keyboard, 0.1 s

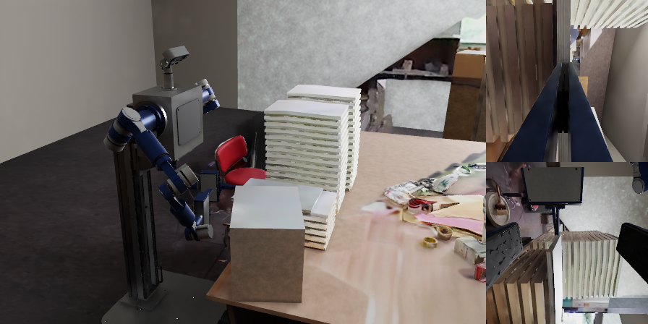R -146 833 1791, 18 0 98, 0 -100 0, 86. L -33 872 2031, 99 0 -10, 0 -100 -1, 0. Camera 1054, 0 34 94, 100 0 0

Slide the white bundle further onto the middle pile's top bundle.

L> d5 r1 s3
